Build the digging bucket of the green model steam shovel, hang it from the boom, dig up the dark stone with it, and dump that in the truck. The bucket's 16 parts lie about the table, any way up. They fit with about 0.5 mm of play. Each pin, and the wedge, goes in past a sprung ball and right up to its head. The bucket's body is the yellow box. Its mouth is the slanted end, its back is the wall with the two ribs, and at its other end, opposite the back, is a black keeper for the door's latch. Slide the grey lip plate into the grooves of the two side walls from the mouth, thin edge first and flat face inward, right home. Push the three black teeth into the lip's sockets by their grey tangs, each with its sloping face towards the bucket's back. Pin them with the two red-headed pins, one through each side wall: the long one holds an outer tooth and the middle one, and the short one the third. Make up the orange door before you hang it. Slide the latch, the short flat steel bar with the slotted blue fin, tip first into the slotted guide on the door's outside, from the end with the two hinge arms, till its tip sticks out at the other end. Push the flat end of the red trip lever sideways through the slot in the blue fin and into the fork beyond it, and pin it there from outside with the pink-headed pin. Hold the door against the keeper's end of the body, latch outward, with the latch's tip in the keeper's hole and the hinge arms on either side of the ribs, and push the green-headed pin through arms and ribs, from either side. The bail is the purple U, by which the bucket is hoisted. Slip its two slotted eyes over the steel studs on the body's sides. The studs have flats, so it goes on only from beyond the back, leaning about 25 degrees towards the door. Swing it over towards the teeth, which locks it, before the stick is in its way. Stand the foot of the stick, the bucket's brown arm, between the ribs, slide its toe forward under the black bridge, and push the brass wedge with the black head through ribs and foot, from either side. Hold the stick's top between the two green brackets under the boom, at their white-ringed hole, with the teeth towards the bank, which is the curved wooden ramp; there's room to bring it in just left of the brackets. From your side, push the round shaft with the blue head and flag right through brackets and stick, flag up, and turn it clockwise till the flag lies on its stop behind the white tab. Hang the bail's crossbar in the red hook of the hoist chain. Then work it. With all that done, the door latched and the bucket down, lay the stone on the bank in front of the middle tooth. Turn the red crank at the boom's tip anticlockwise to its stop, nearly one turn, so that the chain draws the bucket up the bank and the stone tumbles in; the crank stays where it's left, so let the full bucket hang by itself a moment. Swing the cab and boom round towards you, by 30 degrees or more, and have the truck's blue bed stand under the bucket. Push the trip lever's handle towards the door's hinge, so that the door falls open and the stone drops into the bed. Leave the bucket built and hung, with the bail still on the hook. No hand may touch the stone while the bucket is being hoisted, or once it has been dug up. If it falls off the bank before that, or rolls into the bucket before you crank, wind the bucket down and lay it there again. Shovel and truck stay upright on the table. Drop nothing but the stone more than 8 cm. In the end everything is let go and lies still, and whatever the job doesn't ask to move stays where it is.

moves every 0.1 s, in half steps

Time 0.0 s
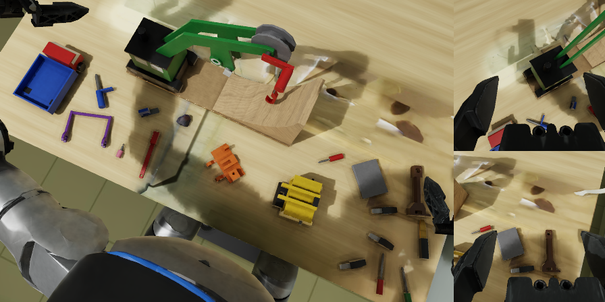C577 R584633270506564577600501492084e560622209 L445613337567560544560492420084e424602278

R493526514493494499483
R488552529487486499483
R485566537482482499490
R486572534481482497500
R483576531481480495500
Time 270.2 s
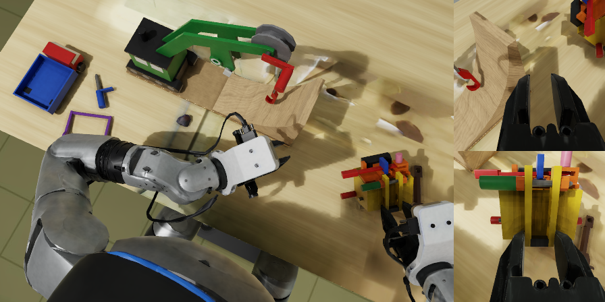C577 R568653261491567573597490521028e563587198 L524645284584539537538504408021e443631278

R480498463483476490490 L421520524497482503500
R486500467483478490490 L422518526500482504500
R492502471482478488490 L425516527500482504500
R493500479482478488490 L424518525497482503500
R495502483482478488490 L424520525497484503500
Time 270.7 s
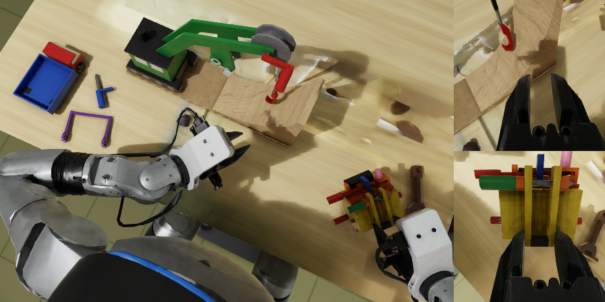C577 R564653254483577562591488540028e561583198 L507648290578542547551502414021e427626271

R498500484481478486490 L422520526497484503500
R499500483481478486490 L422520526499482503500
R500500485481480486490 L422520526497482503500
R500500485481480486490 L422522526498480505500
R499500483479480487490 L418524528498478505500
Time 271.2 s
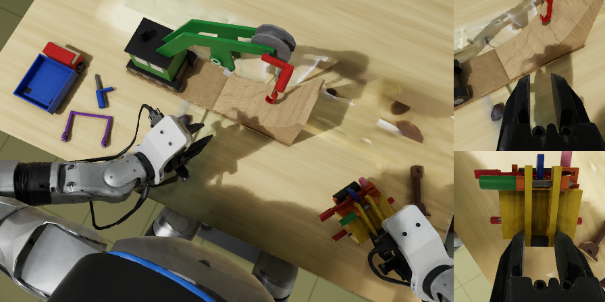C577 R562653250479585548581488557028e561581198 L491651295571543556563500422021e417615264

R501500482479480487490 L419526525498478505500
R502500484481478486490 L417528524496476506500
R500500485481478486490 L416528522494472507500
R500500485481480486490 L417530520492472508500
R499502487479478487490 L414534518492468508500
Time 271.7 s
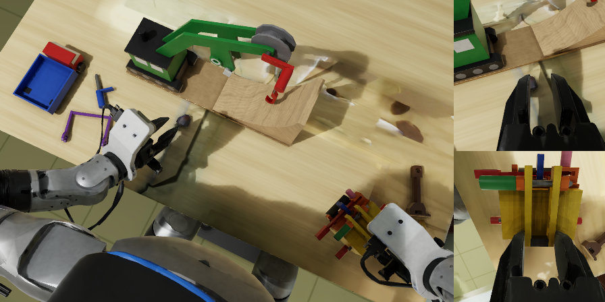C577 R561653247479593531569491572028e561582199 L475655299559545567576497435021e414607261

R501504487479476485490 L409538516491466510500
R502504490481480486490 L420536512491470510500
R510512502480480484490 L420538510491470510500
R511518517479476485490 L414542508489466511500
R514516518484482487490 L425538503489472511500
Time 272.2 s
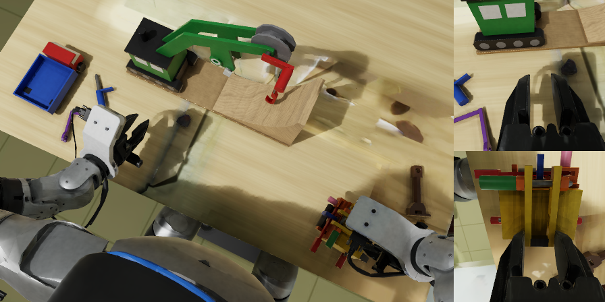C577 R559655247480597514552499585028e564588202 L460659303541548578589496455021e413606259

R527524517487488484490 L426538500488472512500
R525532518488492486490 L428540500488472512500
R518536523489492489490 L426542499488472512500
R521522509492498490490 L446532495489482511500
R518514501497502493490 L451530492489486511500
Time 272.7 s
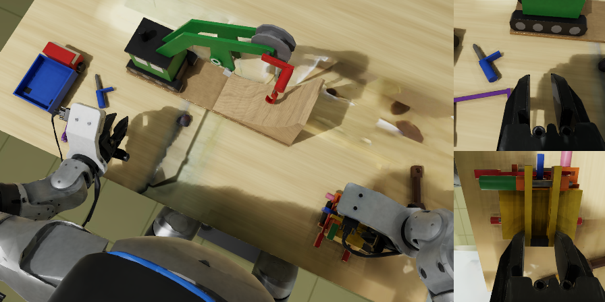C577 R562661250485599505546502589028e567597208 L450663305526551582596495472021e412607258

R511510500 L455528491489488511500
R506510504 L453528491489486511500
R508508503 L459528489489488511500
R507508501 L463526489491490510500
R507508501 L463524489491492510500
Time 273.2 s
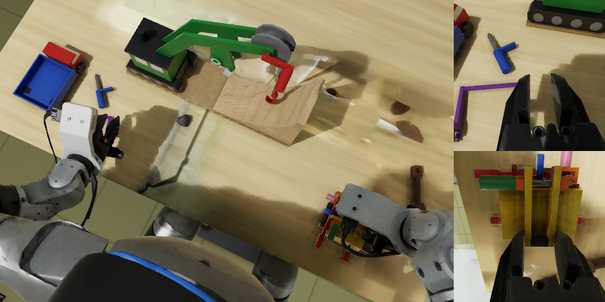C577 R562663250486599505546502589028e567597209 L445665305519553582598495481021e412607257

R505508502 L463522489491492510500
R507506501 L465522489491492510500
R507504501 L470522491491494510500
R507502501 L474520489491496510500
R505502502 L478518488493498509500
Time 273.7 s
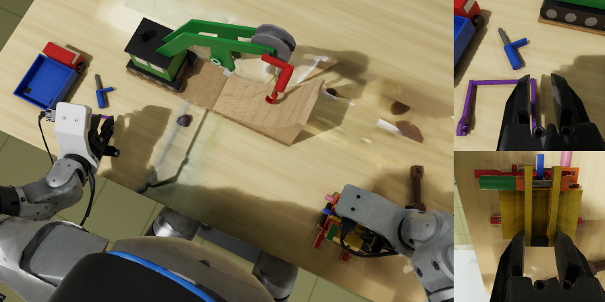C577 R562664250486599505546502589028e567598209 L442666306514555583599495486021e412607257

R505502502 L482516488493500509500
R507500501 L482516488494502511500
R507500501 L482516488494502511500
R507500501 L482516488494502511500
R507500501 L484516487493502509500
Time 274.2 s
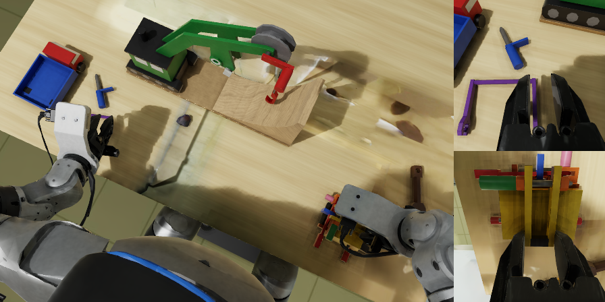C577 R562664250486599505546502589028e567598209 L442667306514555583599495487021e412607257

R507500501 L484514487493502509500
R507500501 L484514487493502509500
R505500502 L484516487493502509500
R505500502 L484516487493502509500
L484516487494502511500
L484516487494502511500
L484516487494502511500
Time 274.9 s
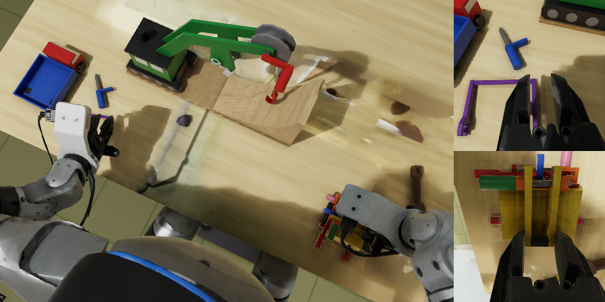C577 R563664250487599505546502589028e567598209 L442667306514554583599495486021e412607257

L484516487493502509500
L484516487493502509500
L484516487493502509500
L484516487493502509500
L484516487493500509500
L483516485493500509500
L484516487493500509500
L484514487493502509500
L484516487493502509500
L484516487493502509500
L484516487493502509500
L484516487493502509500
L478530483490502513500
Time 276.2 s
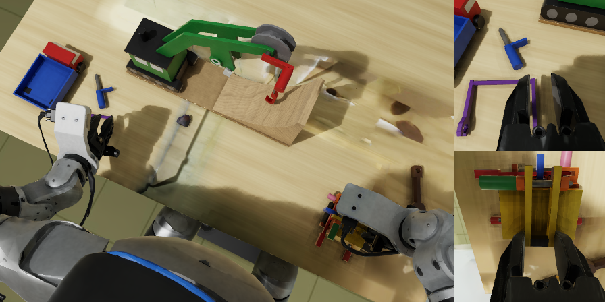C577 R563664250487599505547502588028e567598209 L442667306514554583599495486021e412608257

L474542480488502514500
L474542480488502514500
L480540482488502514500
L481538486490502513500
L482538484490504513500
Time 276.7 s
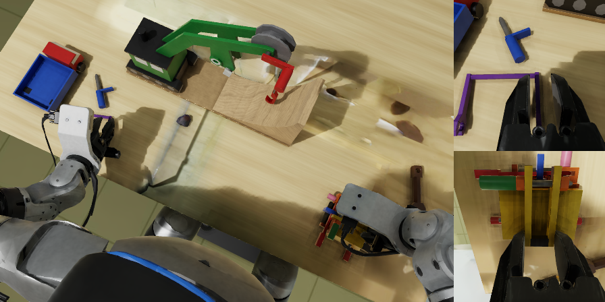C577 R563664250487599505547502588028e567598209 L441671306513556582599496487021e412611255

L480532482492504512500
L482530484492504512500
L484532487491502510500
L484534487491502510500
L481534486492502512500
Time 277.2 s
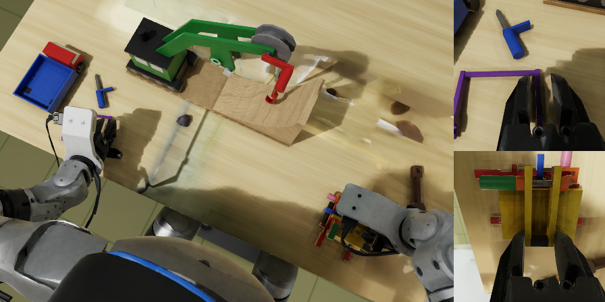C577 R563664250487599505547502588028e567598209 L441675306513557581599496487021e413614255

L480528484492504512500
L483522485492504512500
L482518484491504510500
L482518484493502509500
L482516484493502509500
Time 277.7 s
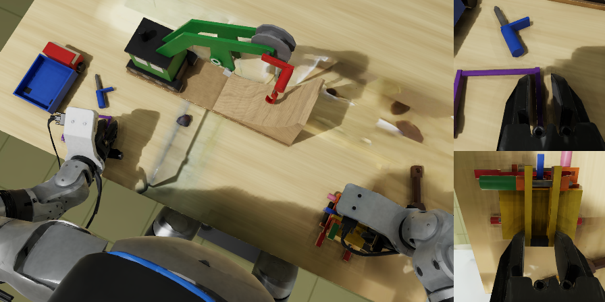C577 R563664250487599505547502588028e567598209 L441676306513557581599496487021e413615254

L480516484494502511500
L483516485494502511500
L482516484493502509500
L482516484491502510500
L482516484491502510500
